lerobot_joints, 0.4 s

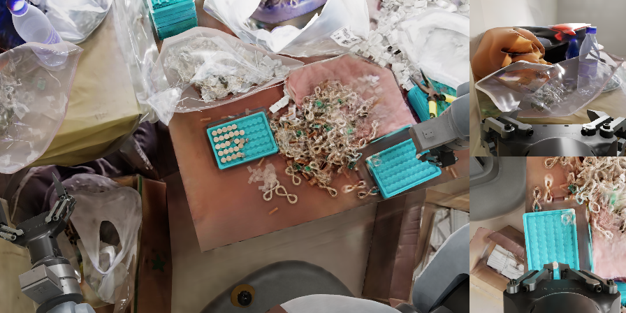R joints -89 -42 -12 123 45 -4 -7, 173 -457 69, 0 0 -100, 96 -28 0, 9. L joints 75 -79 -32 -116 -9 25 6, 536 212 153, 95 -14 -28, -15 -99 -1, 103. Camera 168 -2 1117, 20 -13 -97, -56 -83 0
{"right_j1.pos": -88.7, "right_j2.pos": -41.8, "right_j3.pos": -11.8, "right_j4.pos": 123.2, "right_j5.pos": 45.4, "right_j6.pos": -3.6, "right_j7.pos": -7.4, "right_grip.pos": 9, "left_j1.pos": 75.2, "left_j2.pos": -78.9, "left_j3.pos": -31.7, "left_j4.pos": -115.9, "left_j5.pos": -9.3, "left_j6.pos": 25.5, "left_j7.pos": 5.6, "left_grip.pos": 100}

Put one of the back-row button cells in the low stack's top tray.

{"right_j1.pos": -94.1, "right_j2.pos": -35.8, "right_j3.pos": -8.4, "right_j4.pos": 119.9, "right_j5.pos": 43.1, "right_j6.pos": -6.2, "right_j7.pos": -5.5, "right_grip.pos": 0, "left_j1.pos": 75.2, "left_j2.pos": -78.9, "left_j3.pos": -31.7, "left_j4.pos": -115.9, "left_j5.pos": -9.3, "left_j6.pos": 25.5, "left_j7.pos": 5.6, "left_grip.pos": 100}
